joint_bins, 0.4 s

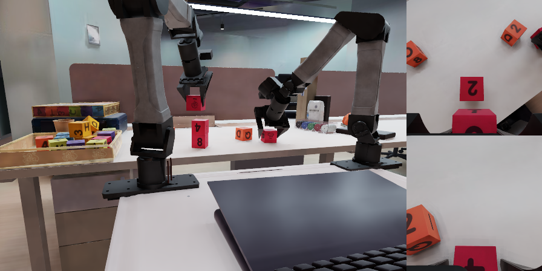R joints 29 91 42 1 30 29, 342 -193 26, 74 -16 -65, -20 -98 1, 74. L joints -30 80 71 -47 2 3, 277 137 167, 45 -31 -83, -56 -83 1, 46. Camera -504 339 212, 94 -28 -19, -28 -96 0

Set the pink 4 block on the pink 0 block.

128 128 128 128 128 128 254 127 133 139 120 128 128 105
